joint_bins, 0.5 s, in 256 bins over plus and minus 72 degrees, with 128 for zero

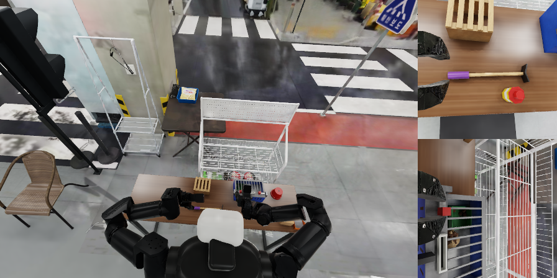R joints 84 -126 -41 -131 -106 -23 -63, 448 -184 137, 71 -1 -71, -2 -100 0, 23. L joints -55 60 -70 -145 13 76 -44, 351 137 148, 20 -26 -94, -98 0 -21, 34. Camera -51 58 1303, 64 0 -77, 4 -100 3

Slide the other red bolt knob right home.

117 143 132 120 129 138 131 68 128 128 128 128 128 128 128 98
